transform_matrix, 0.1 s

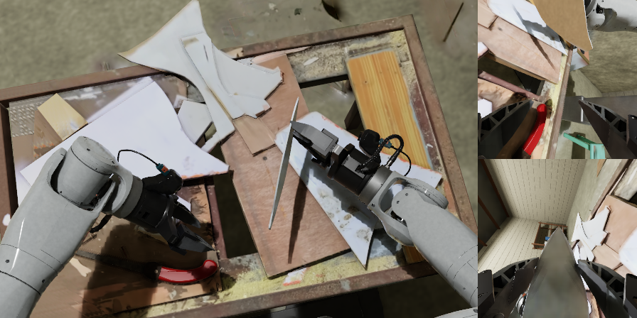R 402 -155 166, 76 65 -7, 2 -13 -99, 65. L 257 51 132, -43 -64 -63, -70 -20 68, 78. Camera 98 13 1205, 26 -5 -97, -19 -98 0
right matrix: 0.653 0.020 0.757 0.402 -0.748 -0.133 0.650 -0.155 0.114 -0.991 -0.072 0.166; gripper: 0.065
left matrix: 0.565 -0.705 -0.429 0.257 -0.738 -0.200 -0.644 0.051 0.368 0.681 -0.634 0.132; gripper: 0.078

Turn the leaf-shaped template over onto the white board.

right matrix: 0.642 0.063 0.764 0.409 -0.764 -0.031 0.645 -0.148 0.064 -0.998 0.028 0.173; gripper: 0.050
left matrix: 0.745 -0.540 -0.391 0.269 -0.581 -0.239 -0.778 0.036 0.326 0.807 -0.492 0.141; gripper: 0.079
